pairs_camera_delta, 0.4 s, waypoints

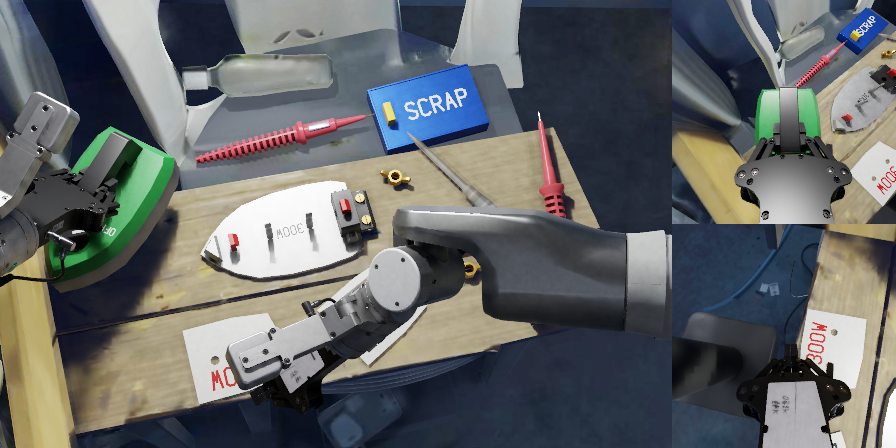R -79 184 1024, -62 54 57, -47 -84 29, 0. L -253 -41 991, 33 -36 87, 89 44 -15, 22. Camera 1119, 0 -33 -95

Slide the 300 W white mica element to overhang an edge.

R: position x=-2 y=+4 z=+15 rotation rx=+0.1 ry=-0.1 rz=+0.0 | L: position x=+0 y=+0 z=+0 grip=-22
